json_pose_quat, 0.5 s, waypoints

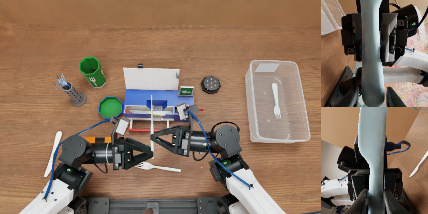R 192 -13 259, 8 100 3, 43 -1 -90, 16. L 153 4 241, 0 -100 1, -44 0 90, 29. Camera 53 -32 861, 35 1 -94, -1 -100 -1
{"right": {"position": [0.192, -0.013, 0.259], "rotation": [0.693, -0.685, -0.125, -0.187], "gripper": 0.016}, "left": {"position": [0.153, 0.004, 0.241], "rotation": [0.691, 0.687, -0.158, 0.160], "gripper": 0.029}}

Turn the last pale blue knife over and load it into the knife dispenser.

{"right": {"rotation": [0.694, -0.683, -0.124, -0.188], "gripper": 0.010}, "left": {"position": [0.154, 0.031, 0.242], "rotation": [0.693, 0.684, -0.160, 0.160], "gripper": 0.040}}
